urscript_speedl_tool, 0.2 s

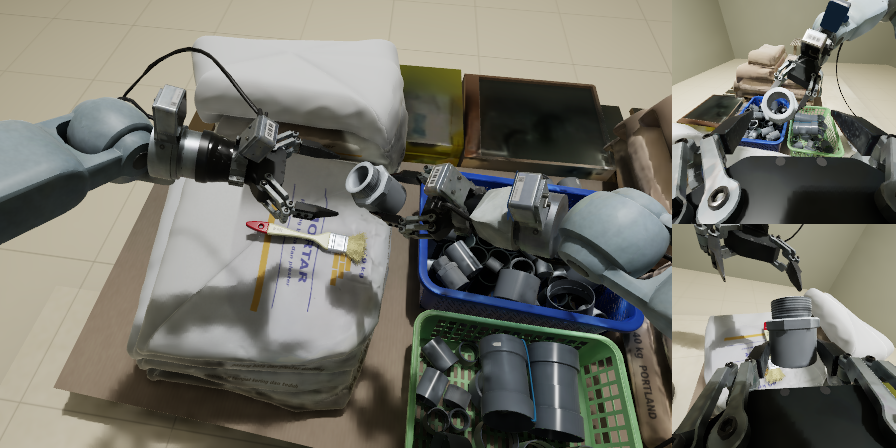R 71 492 367, -75 42 50, 40 -31 86, 61. L 4 447 352, 96 28 -3, -2 -3 -100, 101. Camera 1036, 0 84 54, 100 0 0

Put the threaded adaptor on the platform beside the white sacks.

speedl(in_tool([0.000, 0.000, 0.000, 0.00, 0.00, 0.00]), a=5) # right
rq_move(208) # right
speedl(in_tool([0.001, -0.030, 0.005, 0.09, -0.15, 0.11]), a=5) # left
rq_move(0) # left
